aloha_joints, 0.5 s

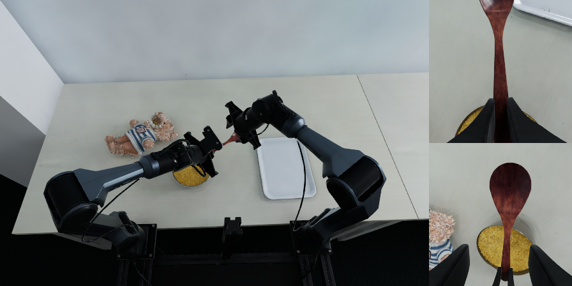R joints 38 90 -76 11 58 88, 291 -45 232, 20 30 -93, -78 -52 -34, 49. L joints -54 81 -47 23 25 -9, 249 37 178, 49 -40 -78, -81 -54 -23, 14. Camera -143 22 931, 49 0 -87, -2 -100 -1
[-0.939, 1.413, -0.821, 0.406, 0.440, -0.161, 0.14, 0.671, 1.573, -1.329, 0.199, 1.012, 1.533, 0.49]

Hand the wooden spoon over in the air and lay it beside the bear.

[-0.939, 1.413, -0.821, 0.406, 0.440, -0.164, 0.00, 0.529, 1.385, -1.298, 0.277, 1.085, 1.379, 0.50]
